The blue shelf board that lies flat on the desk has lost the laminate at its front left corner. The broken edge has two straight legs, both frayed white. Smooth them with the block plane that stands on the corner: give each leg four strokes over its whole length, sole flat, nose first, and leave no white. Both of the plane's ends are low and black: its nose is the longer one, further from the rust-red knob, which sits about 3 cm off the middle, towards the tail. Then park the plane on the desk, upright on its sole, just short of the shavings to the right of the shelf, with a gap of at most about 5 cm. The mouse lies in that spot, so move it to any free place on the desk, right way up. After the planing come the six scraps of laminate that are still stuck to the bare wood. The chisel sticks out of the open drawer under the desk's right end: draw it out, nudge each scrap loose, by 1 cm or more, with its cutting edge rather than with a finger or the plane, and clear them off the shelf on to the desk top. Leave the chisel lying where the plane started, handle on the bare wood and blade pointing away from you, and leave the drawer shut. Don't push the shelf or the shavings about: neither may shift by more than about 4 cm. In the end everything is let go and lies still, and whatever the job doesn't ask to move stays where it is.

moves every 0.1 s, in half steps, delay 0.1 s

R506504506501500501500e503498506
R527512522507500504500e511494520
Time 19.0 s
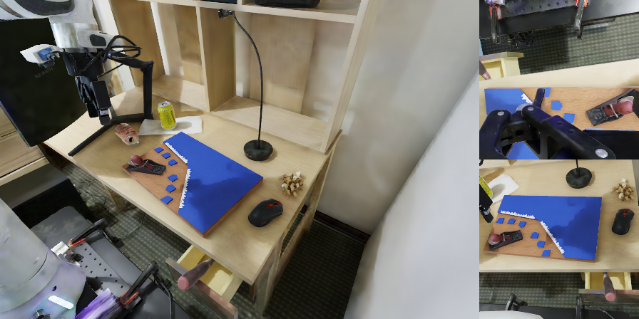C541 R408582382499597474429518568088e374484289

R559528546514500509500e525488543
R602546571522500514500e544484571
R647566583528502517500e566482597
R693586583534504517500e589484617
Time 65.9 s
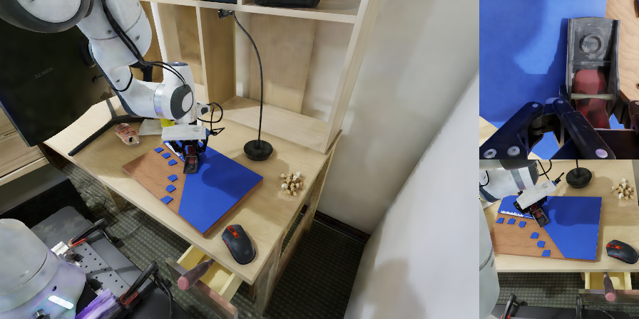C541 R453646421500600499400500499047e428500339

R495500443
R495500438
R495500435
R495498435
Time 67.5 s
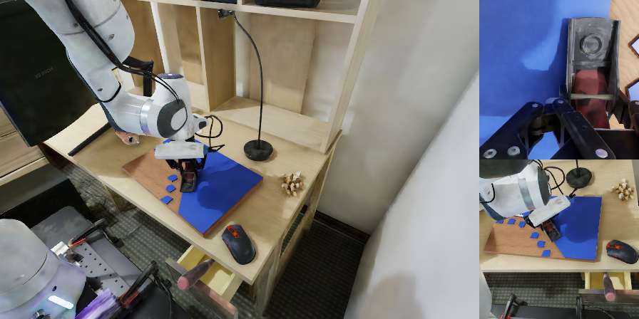C541 R454646398501600499400501500047e423493330

R487496440
R488496439
R490496440
R490496440
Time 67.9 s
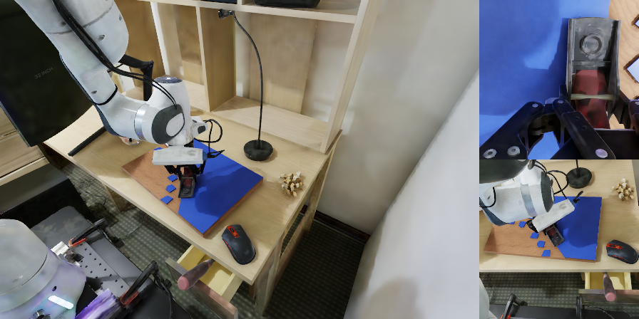C541 R454646392500600499400500499047e421491327

R491496442
R491496442
R491496442
R491496442
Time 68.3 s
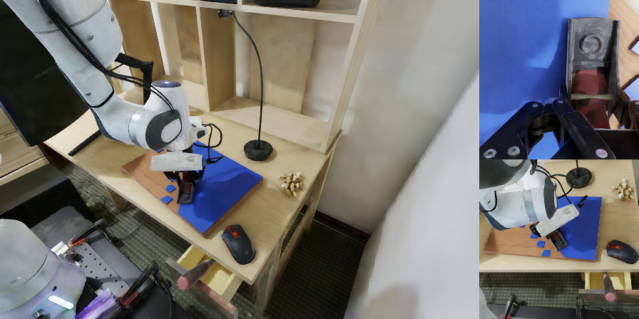C541 R454646385500600499400500499047e419490325

R491496442
R491496442
R491496442
R491496442
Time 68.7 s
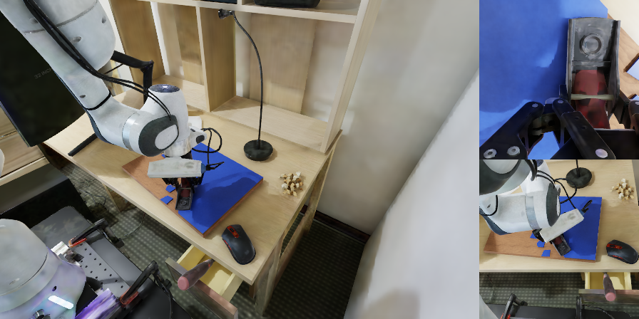C541 R454646380500600499400500499047e418489323

R492496440
R494496442
R494496442
R494496442
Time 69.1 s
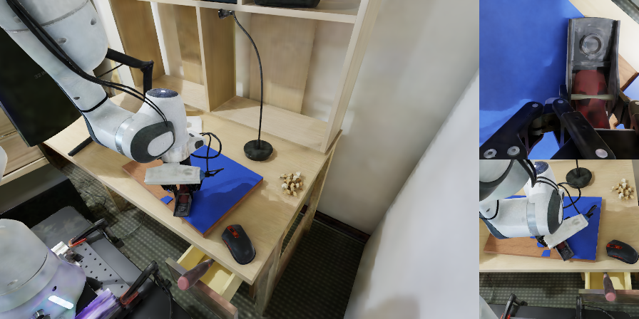C541 R454646374499600499400499499047e416487321

R494496442
R495496441
R497494442
R498494441
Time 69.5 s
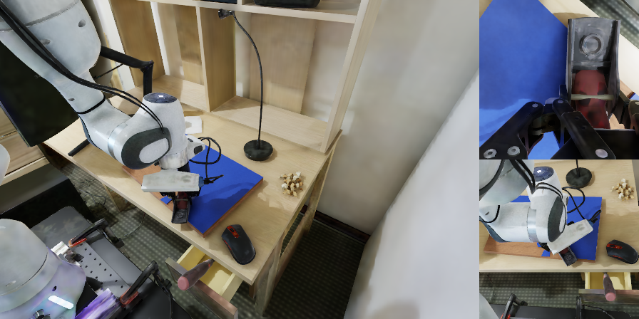C541 R453646368498600499400498499047e413486320

R496484453
R499472465503498494490
R499462490503496494490
R501452507502496493490
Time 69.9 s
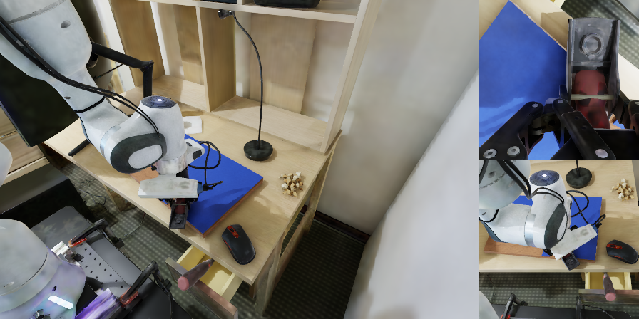C541 R453644365497600501400497500047e409485319

R501456533499496493490
R502462557497496494490
R502470565
R502482576
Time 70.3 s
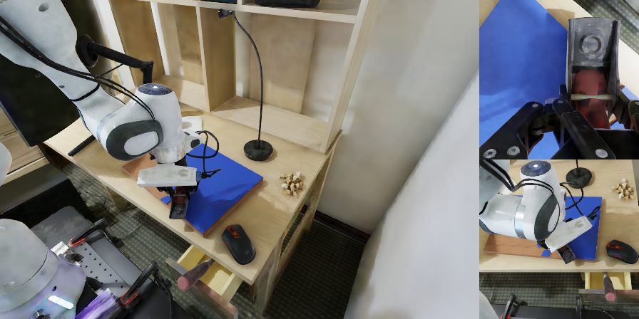C541 R453639372500600500400500498047e405484319

R500490583
R499500579
R496506588
R497508592
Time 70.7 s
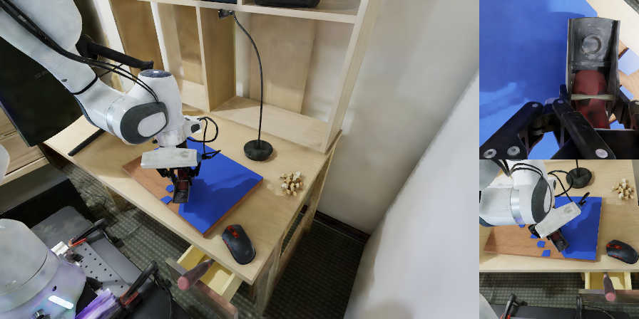C541 R453637382502600500400502497047e407485321

R499510588
R501510591
R501510593
R503510586
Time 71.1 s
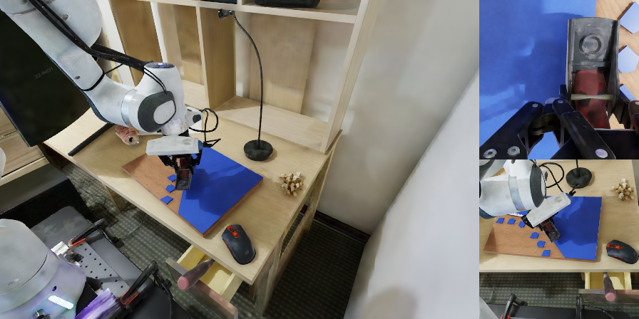C541 R452637397502600500400502498047e414488325

R501512591
R501516591
R502518585
R502518562
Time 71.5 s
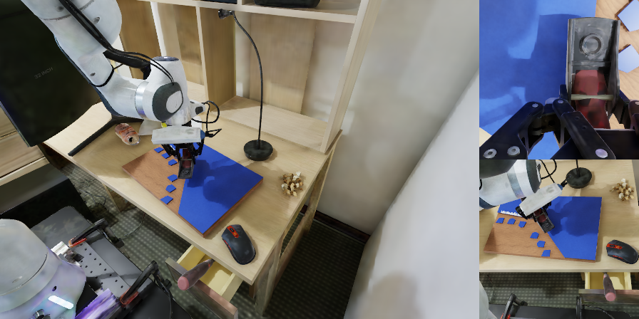C541 R452637409502600500400502498047e420492329

R502520551
R504520544
R504518541
R502516540
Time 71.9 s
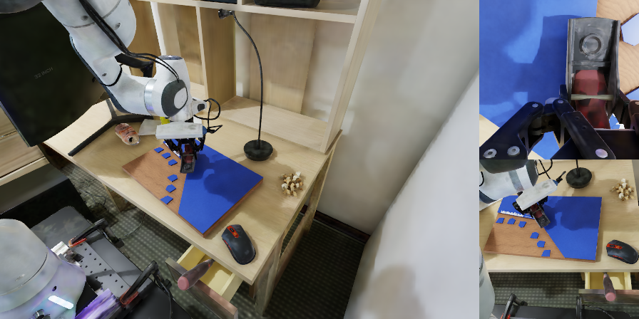C541 R452639416501600500400501498047e424495333

R502516534
R502514528
R501512524
R501510521
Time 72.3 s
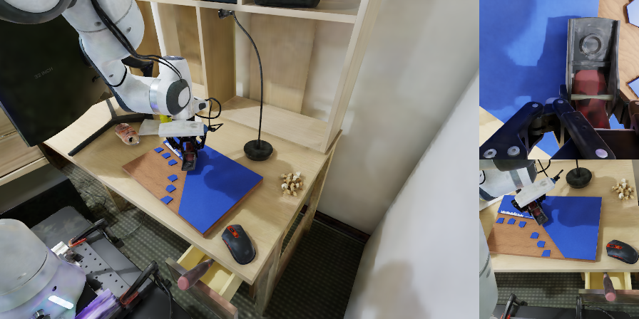C541 R452641421500600500400500498047e427498336

R501510521
R501508518
R501508513
R501506507
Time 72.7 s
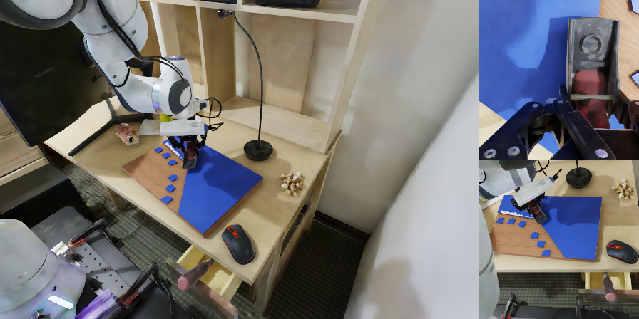C541 R452642423500600500400500498047e428499338

R501504504
hold
hold
hold
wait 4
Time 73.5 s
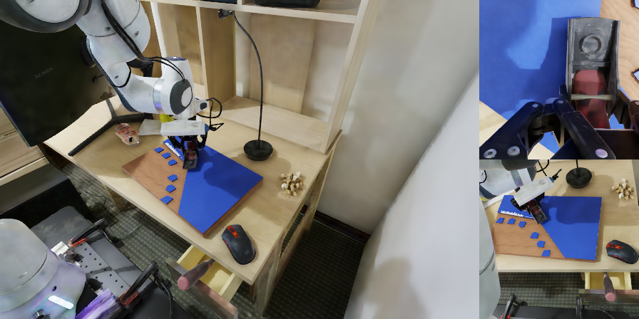C541 R452642424500600500400500498047e428500339

R501506499
R501512499
R501518496
R500520494
R500516492
R499512490
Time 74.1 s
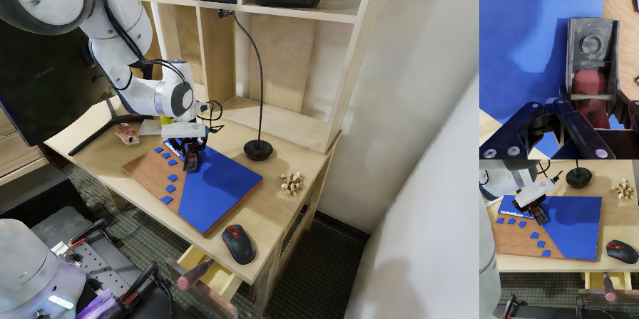C541 R452645422500600498400500498047e429501339

R499506482
R498502472
R498502460
R498502449
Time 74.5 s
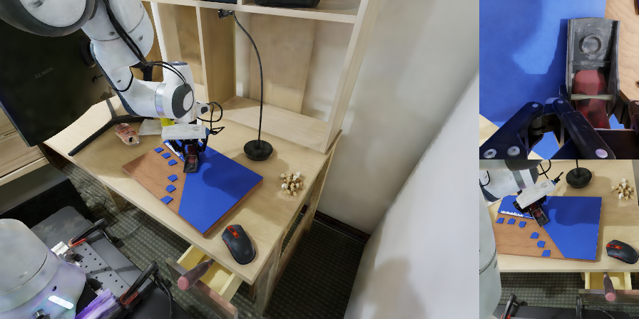C541 R453646421500600499400500499047e429501339

R498500438
R497500433
R495500432
R493498432
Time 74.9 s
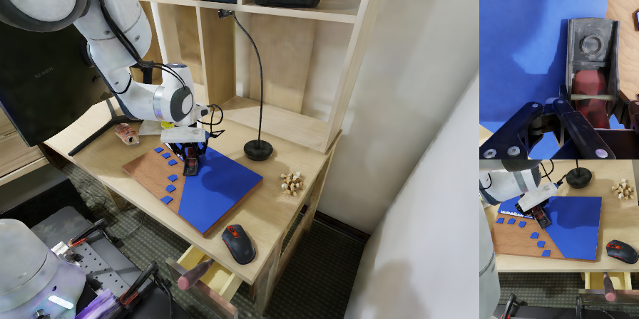C541 R453646417500600499400501500047e428499337

R493498432504496501490
R493498432504494501490
R491498433504494501490
R490498435504496501490
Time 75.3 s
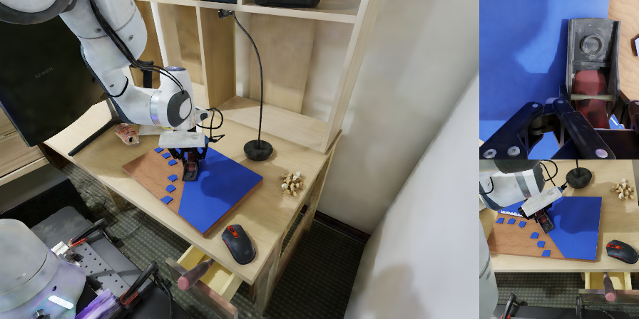C541 R454646410501600499400501500047e427497334

R488498436503496503490
R487498435503496503490
R487498435503496503490
R487498435506496503490
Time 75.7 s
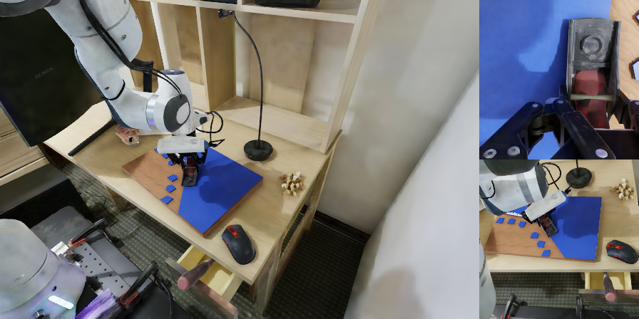C541 R454646405501600498400501500047e426495332

R485498436506496503490
R485496436506496503490
R485496436
R487496438
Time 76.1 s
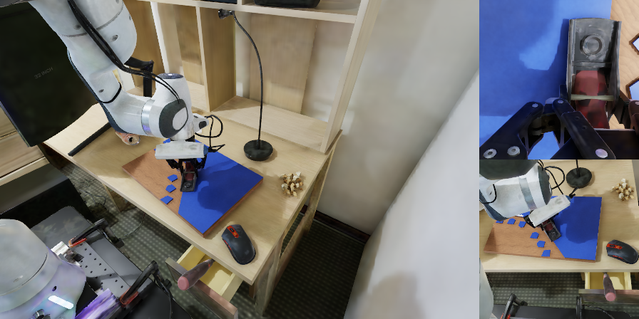C541 R454646398501600499400501500047e424493329

R487496438
R488496439
R488496439
R488496439
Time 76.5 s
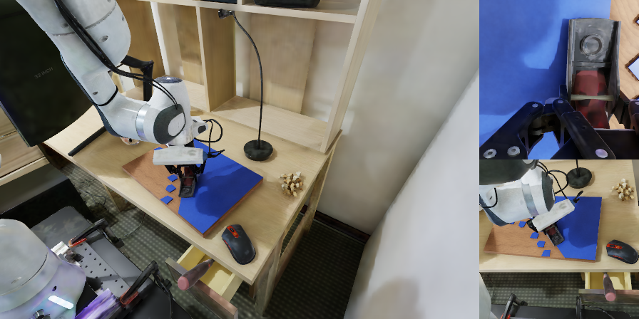C541 R454646392501600499400501499047e422492326

R488496439
R490496438
R490496438
R490496438
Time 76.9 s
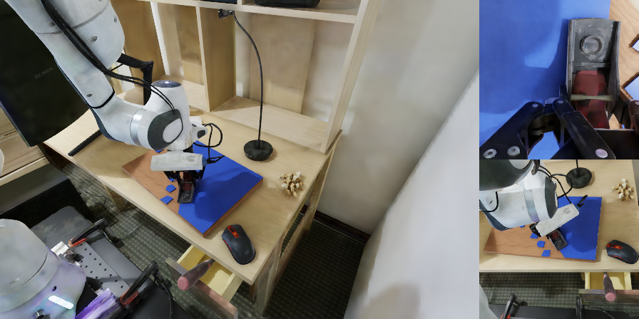C541 R454646387500600499400500499047e421490325

R490496438
R490496438
R491496439
R491496439
